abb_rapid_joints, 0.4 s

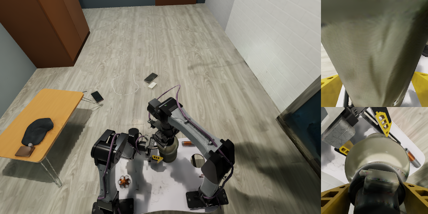R joints 36 98 100 -94 1 -6, 238 -62 212, -2 -3 -100, 67 -74 1, 65. L joints -20 120 36 59 84 24, 247 -34 74, -24 -97 -5, -97 24 0, 94. Camera -92 -10 881, 62 -4 -78, -9 -100 -2
T_ROB_R: MoveAbsJ [35.7,97.7,100.3,-94.1,0.6,-6.4], vmax, fine, tool0;
T_ROB_R: g_MoveTo 65.0;
T_ROB_L: MoveAbsJ [-19.8,119.6,36.1,59.5,83.6,23.9], vmax, fine, tool0;
T_ROB_L: g_MoveTo 94.4;

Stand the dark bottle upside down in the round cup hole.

T_ROB_R: MoveAbsJ [36.2,97.2,99.7,-92.9,0.9,-67.5], vmax, fine, tool0;
T_ROB_R: g_MoveTo 23.6;
T_ROB_L: MoveAbsJ [-19.9,119.4,35.9,58.6,82.9,23.3], vmax, fine, tool0;
T_ROB_L: g_MoveTo 79.5;
